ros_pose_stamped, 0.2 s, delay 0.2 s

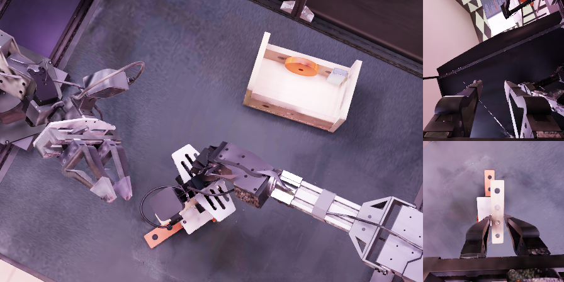R -37 25 82, -30 15 -94, 49 87 -1, 27. L -97 96 431, -38 -91 18, 32 -31 -90, 33. Camera -109 -52 1212, 16 8 -98, 43 -91 0
right_pose: {position: {x: -0.0371, y: 0.0245, z: 0.0824}, orientation: {x: -0.249, y: -0.953, z: -0.037, w: 0.167}}
right_gripper: {position: 0.0274}
left_pose: {position: {x: -0.0970, y: 0.0956, z: 0.4311}, orientation: {x: 0.255, y: 0.587, z: -0.769, w: 0.012}}
left_gripper: {position: 0.0332}

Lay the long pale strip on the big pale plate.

right_pose: {position: {x: -0.0370, y: 0.0215, z: 0.0664}, orientation: {x: -0.249, y: -0.953, z: -0.034, w: 0.167}}
right_gripper: {position: 0.0171}
left_pose: {position: {x: -0.0972, y: 0.0956, z: 0.4313}, orientation: {x: 0.255, y: 0.587, z: -0.769, w: 0.011}}
left_gripper: {position: 0.0340}
